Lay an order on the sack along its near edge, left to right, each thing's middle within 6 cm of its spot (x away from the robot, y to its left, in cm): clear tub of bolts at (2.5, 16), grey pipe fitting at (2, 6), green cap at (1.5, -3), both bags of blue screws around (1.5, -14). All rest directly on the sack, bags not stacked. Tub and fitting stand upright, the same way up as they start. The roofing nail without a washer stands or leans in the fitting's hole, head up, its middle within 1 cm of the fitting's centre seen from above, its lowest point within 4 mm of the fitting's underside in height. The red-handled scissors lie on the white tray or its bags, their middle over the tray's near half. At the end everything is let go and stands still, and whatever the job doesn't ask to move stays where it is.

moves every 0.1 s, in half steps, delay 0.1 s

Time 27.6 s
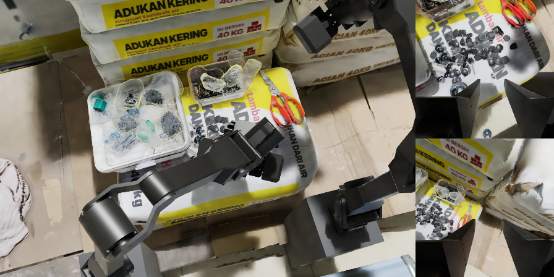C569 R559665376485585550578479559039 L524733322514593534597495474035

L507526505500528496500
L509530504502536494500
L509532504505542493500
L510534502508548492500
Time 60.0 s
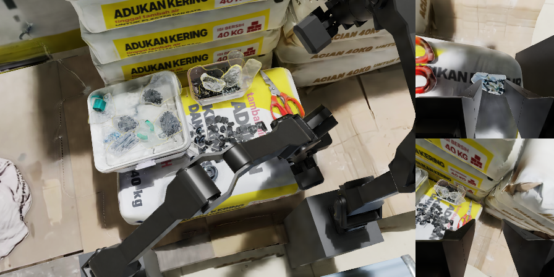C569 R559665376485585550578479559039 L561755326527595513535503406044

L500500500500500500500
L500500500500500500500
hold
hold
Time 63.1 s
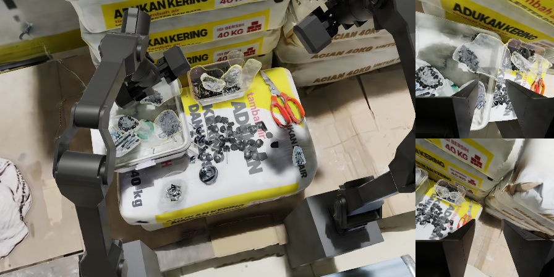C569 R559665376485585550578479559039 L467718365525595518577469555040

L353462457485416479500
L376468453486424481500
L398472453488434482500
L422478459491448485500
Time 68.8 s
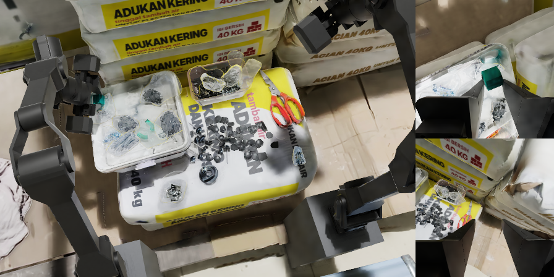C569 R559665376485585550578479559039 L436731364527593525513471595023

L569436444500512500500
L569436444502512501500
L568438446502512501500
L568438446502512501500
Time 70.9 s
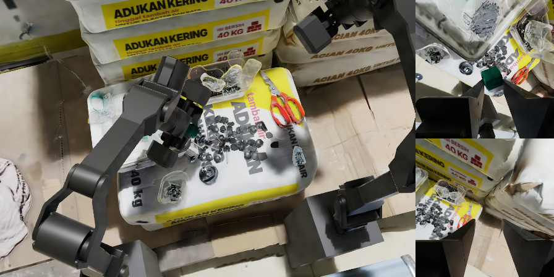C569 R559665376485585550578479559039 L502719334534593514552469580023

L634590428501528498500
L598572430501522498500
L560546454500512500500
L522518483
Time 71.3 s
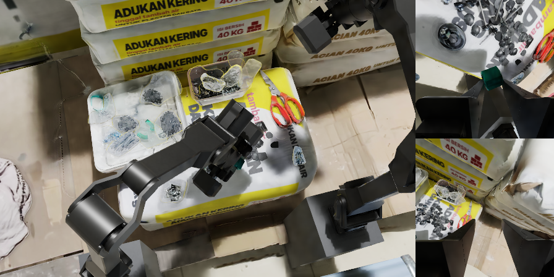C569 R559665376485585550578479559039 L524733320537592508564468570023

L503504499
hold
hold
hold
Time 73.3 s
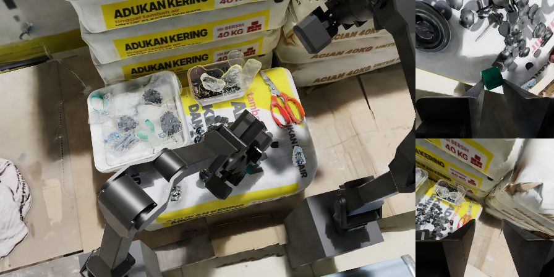C569 R559665376485585550578479559039 L528747323537592508563468570023

L500522500
L500516500
L499510497500500500516
L500504500500500500516
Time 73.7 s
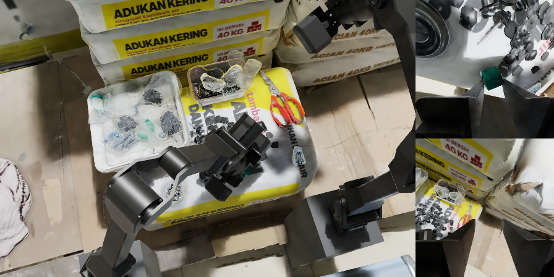C569 R559665376485585550578479559039 L528750323538592509563467570028

L496506498500500500510
hold
hold
hold
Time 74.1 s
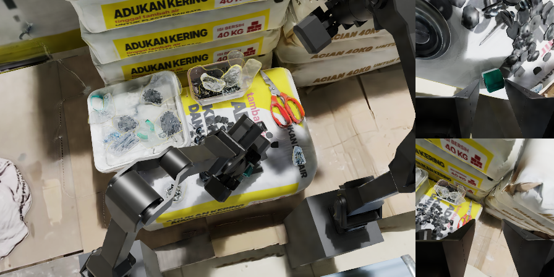C569 R559665376485585550578479559039 L528751323537592509563468570037

hold
L492472499
L478444500
L453430509497494501500
L431432515497490503500
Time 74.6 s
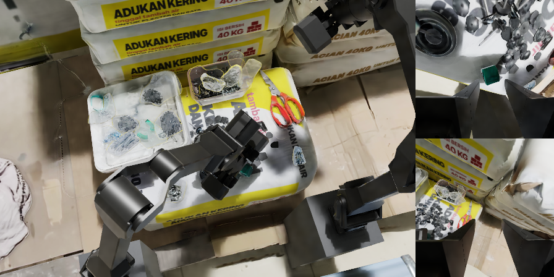C569 R559665376485585550578479559039 L524742324537593509562468571037

L421436517496488505500
L418436516496488505500
L420438517495488502500
L420436517495488502500
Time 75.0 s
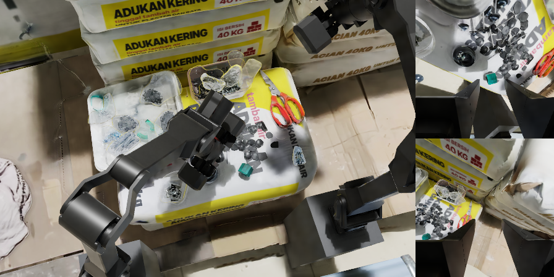C569 R559665376485585550578479559039 L507729328533594509557472578037

L421436517497488503500
L421436519497488503500
L429446514497490503500
L438450513497490503500
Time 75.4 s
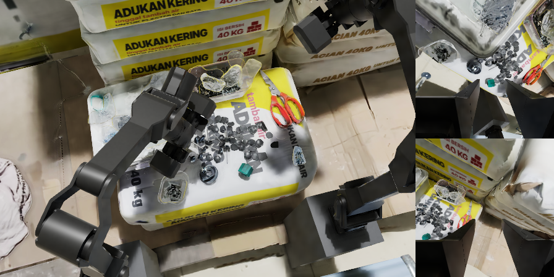C569 R559665376485585550578479559039 L492717332531595509550476583037

L467472506
L490490502
hold
hold
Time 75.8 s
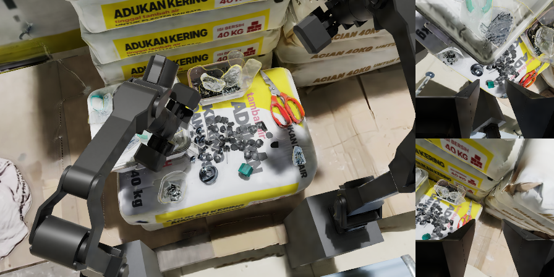C569 R559665376485585550578479559039 L488713332530595509549477584037

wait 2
L480512511497492503500
L429536540490466509500
L366568563478438517500
L316590562471418523500
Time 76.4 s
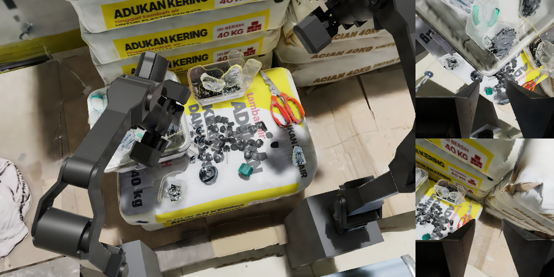C569 R559665376485585550578479559039 L474720340523597507531486594037

L299596540467414523500
L322584513471426518500
L382556497480452511500
L450524496492480503500
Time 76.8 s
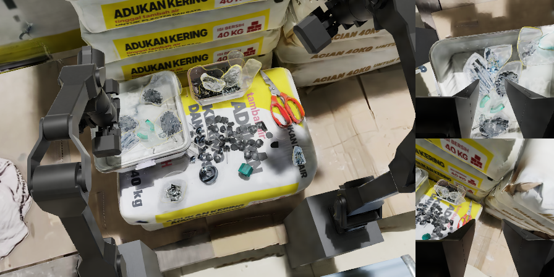C569 R559665376485585550578479559039 L438738345508600495482506598037

L492506499
hold
hold
hold
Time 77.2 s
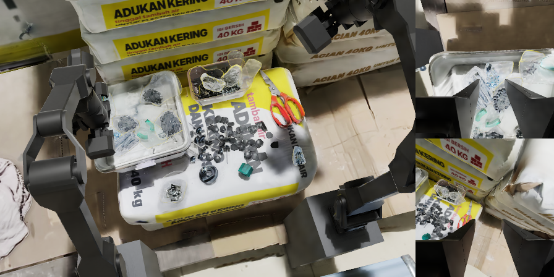C569 R559665376485585550578479559039 L437738345509599495480507598037

hold
L500510500500496500500
L500524500500488500500
L501520498500492500500
L501520498
L502524501
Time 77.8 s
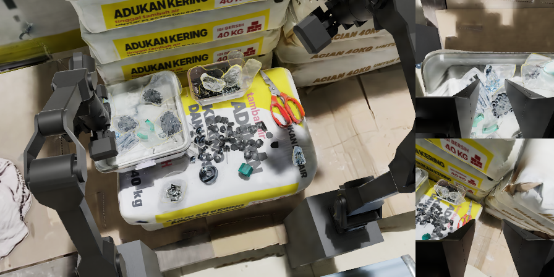C569 R559665376485585550578479559039 L437742345509600495476507597037

L502524501
L500520500
L500516500
L500510500500500500495
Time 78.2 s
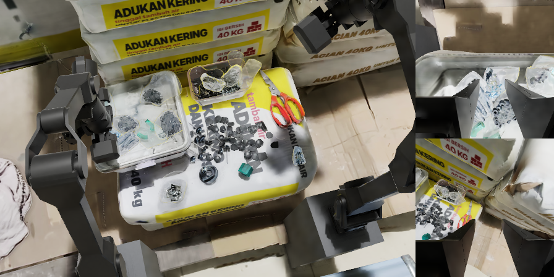C569 R559665376485585550578479559039 L438746345509600496476506597037

L501504498498500499495
L502504496498500499490
L500502500500500500490
L501500498500498500495
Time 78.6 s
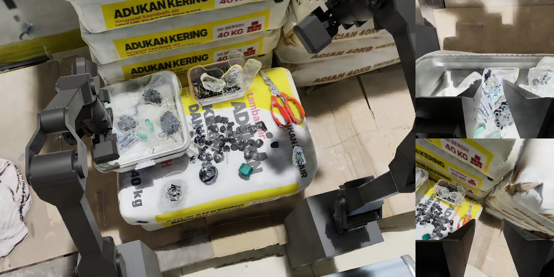C569 R559665376485585550578479559039 L438746344509599495476507597022

L502502501500500500490
L502502501500500500495
L501500503500500500490
L499502502500500500490
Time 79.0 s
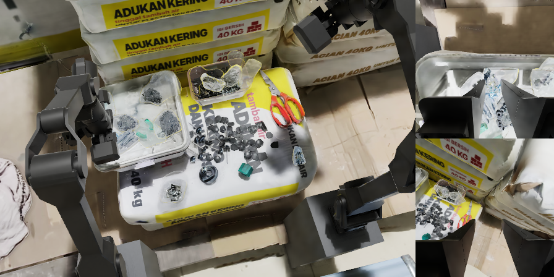C569 R559665376485585550578479559039 L438746344509599495476507597020

L499502502500500500495
L500500500500500500491
L499500502500500500495
L500500500500500500495
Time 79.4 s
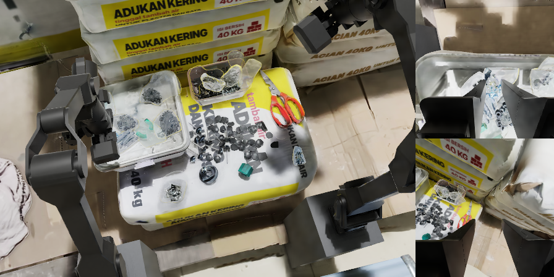C569 R559665376485585550578479559039 L437746344509599495476507597019

L502468501500502500495
L504434500500504500505
L536412497504520502500
L565414490503532503500
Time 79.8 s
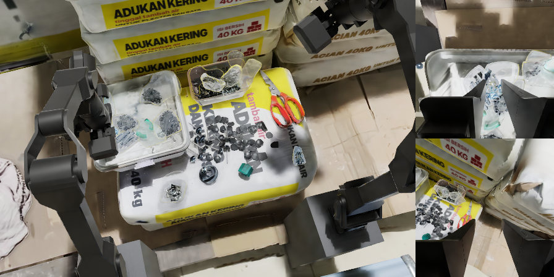C569 R559665376485585550578479559039 L440736345509600496480506598019

L579418487503538503500
L580420485503536503500
L580420483505536504500
L582418486505536504500
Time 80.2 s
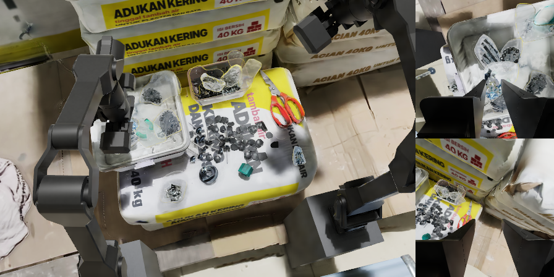C569 R559665376485585550578479559039 L458720342506600496506503600019

L571428486503534503500
L562436487501530503500
L534464490502516501500
L510486498
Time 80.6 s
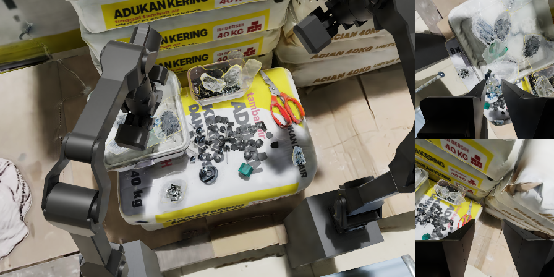C569 R559665376485585550578479559039 L471708340504600498526501597019

hold
hold
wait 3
L512504503499506502500
L541518517501522503500
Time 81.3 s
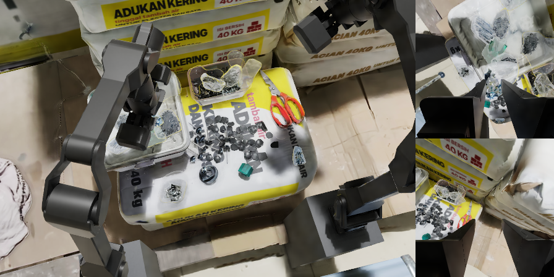C569 R559665376485585550578479559039 L471708340504600498526501597019

L581538529505544504500
L621560533508562506500
L656576526508576506500
L681590508510586506500
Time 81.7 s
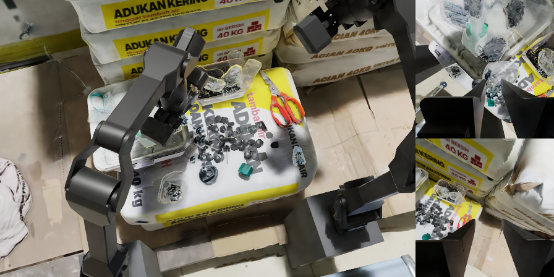C569 R559665376485585550578479559039 L494719344500600501561499579019

L694600485510590506500
L692604460510588506500
L676600441510582506500
L649588432510570506500
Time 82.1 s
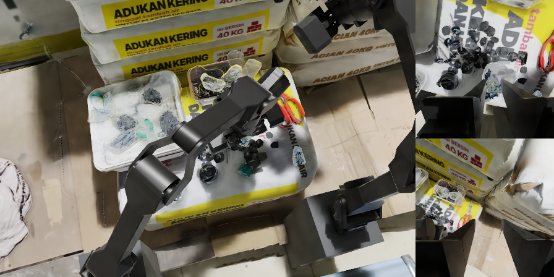C569 R559665376485585550578479559039 L532740335499600508596498529019

L612570438509554504500
L564544460506532502500
L526516485502512501500
L504502500
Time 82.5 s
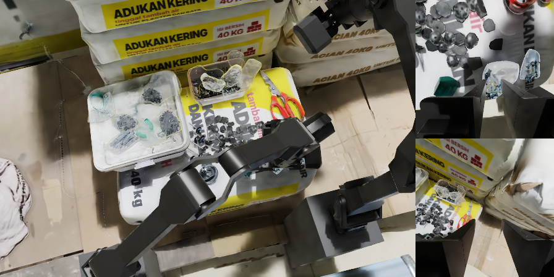C569 R559665376485585550578479559039 L547750325500599512600500503019

hold
hold
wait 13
L501514498
L500524500
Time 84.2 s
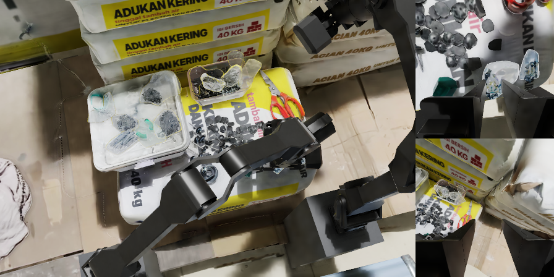C569 R559665376485585550578479559039 L547750325500599512600500504019

L498528499
L500520500
L500516500
L500510500500500500516
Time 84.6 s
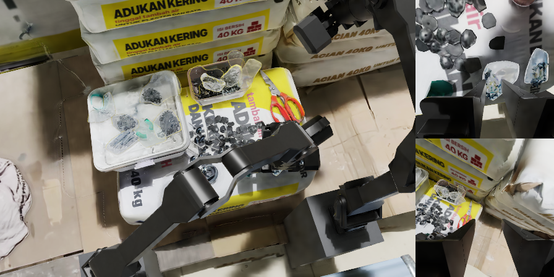C569 R559665376485585550578479559039 L547755325500599512600500504019

L500504500500500500516
L497502501500500500510
hold
hold
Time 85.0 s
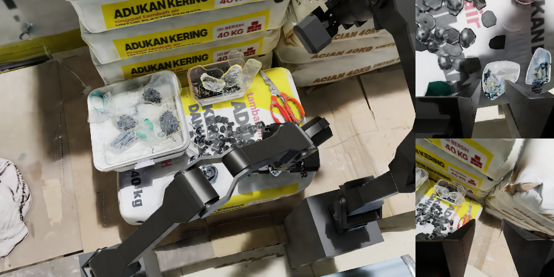C569 R559665376485585550578479559039 L547755325500599512600500504034

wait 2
L491470501
L480438501502500501500
L450426505510498502500
L424428512516496502500
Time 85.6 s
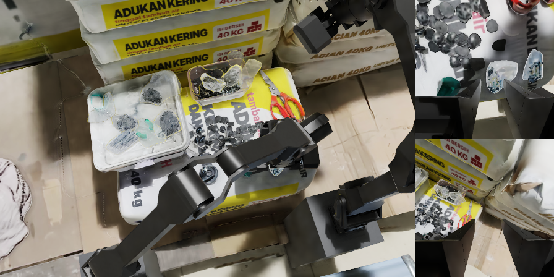C569 R559665376485585550578479559039 L543746325499599514600500504034

L408438512516494502505
L408434514516494502505
L408434514516496502506
L408434514518496503500
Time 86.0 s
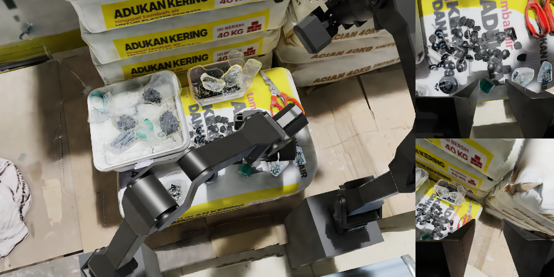C569 R559665376485585550578479559039 L525733328497597526600501508038

L406436513516496502500
L408436514516496502500
L410436513516496502505
L408436514518494503505
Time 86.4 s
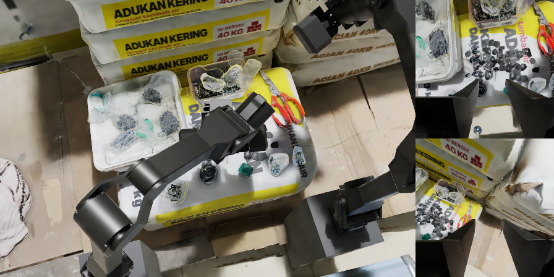C569 R559665376485585550578479559039 L506721332494593537599502511042

L408434512518494503505
L408436512516496504500
L408432514518496503500
L408434514518496503500
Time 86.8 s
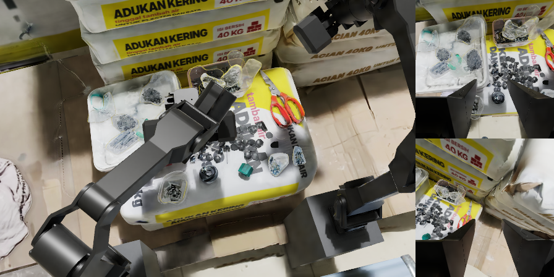C569 R559665376485585550578479559039 L488708335491588547599502514045

L408436512518496503505
L408434512516496502505
L409434510516496502505
L410434513516496504500
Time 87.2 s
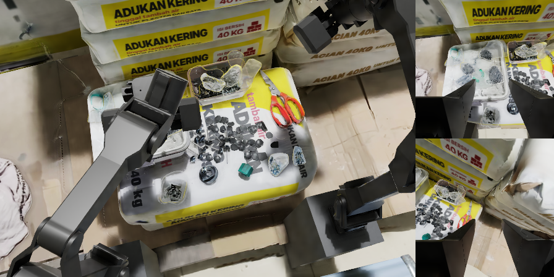C569 R559665376485585550578479559039 L470695337488582557598502518050

L410432513517496505505
L408430512518494503500
L411432511518494503500
L411434511518496503500
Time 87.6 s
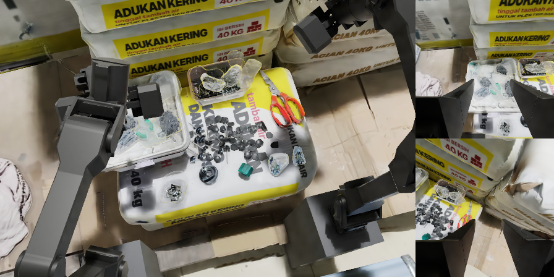C569 R559665376485585550578479559039 L452682340484574565597502522054

L412432513518496503505
L412432513516496504505
L423438509514496504500
L432448508514498504500
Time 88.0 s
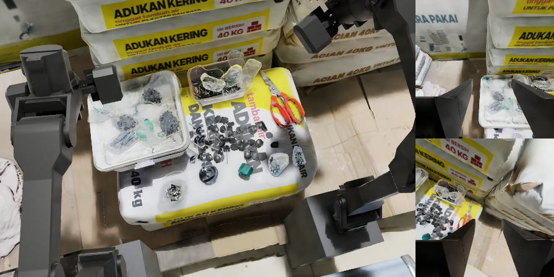C569 R559665376485585550578479559039 L434669343480566572597501526058

L464470504508500501500
L490490502
hold
hold
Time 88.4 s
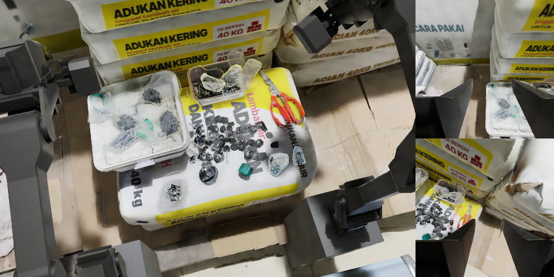C569 R559665376485585550578479559039 L430666344480563575597501525058

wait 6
R498506504
R495520511497502501500
R490542520497502503500
R489568528494504504500
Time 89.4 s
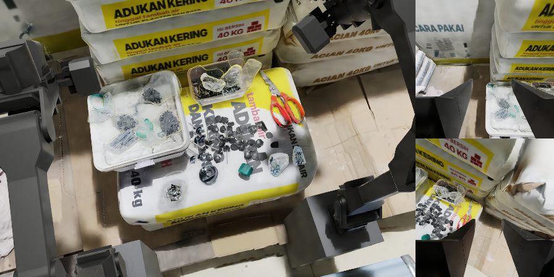C569 R558669378485586549579480558039 L430666344480563575597501525058

R486590529491506505500
R485606526491506505500
R485620522491506507500
R484632513491508507500
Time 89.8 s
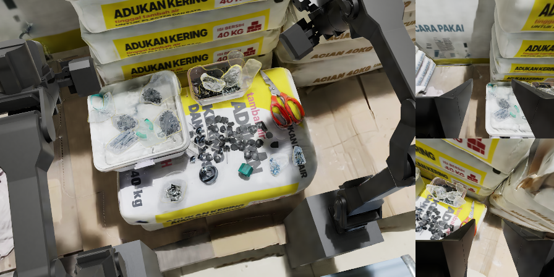C569 R555690383484588545582486556039 L430666344480563575597501525058

R486640498491510507500
R489640485491508507500
R496640472489508506500
R499632461489508506500
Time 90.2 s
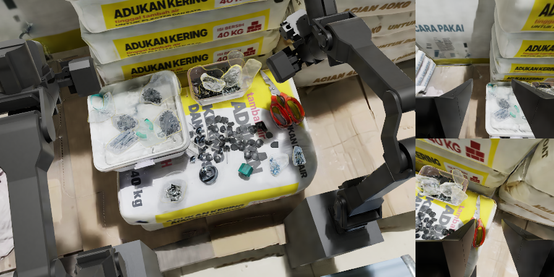C569 R553718381482590540585494552039 L430666344480563575597501525058

R501620451491510507500
R504604448491508505500
R506588448492506503500
R506568453492506503500
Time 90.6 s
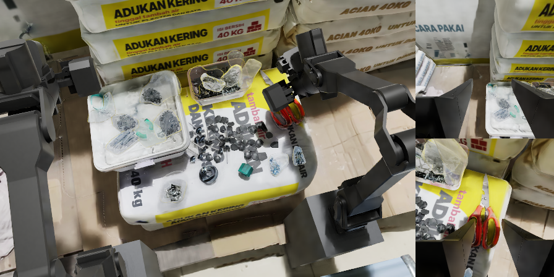C569 R554739371481592535588500547039 L430666344480563575597501525058

R505550461495504502500
R503528477
R501510492
hold
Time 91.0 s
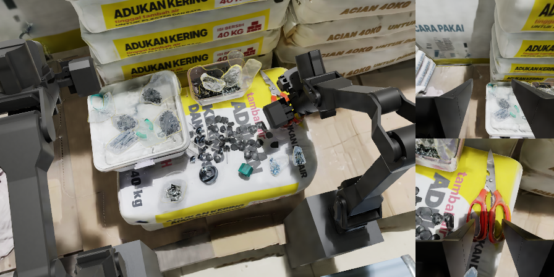C569 R555746365481592534589502545039 L430666344480563575597501525058

hold
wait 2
R500512500500502500500
R498524504500504500500
R500526500
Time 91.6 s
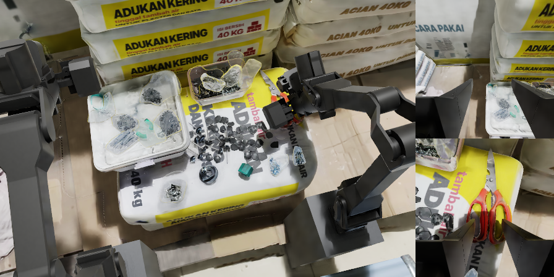C569 R555748365481592534590502544039 L430666344480563575597501525058

R499524502
R498526504
R499524502
R499518502
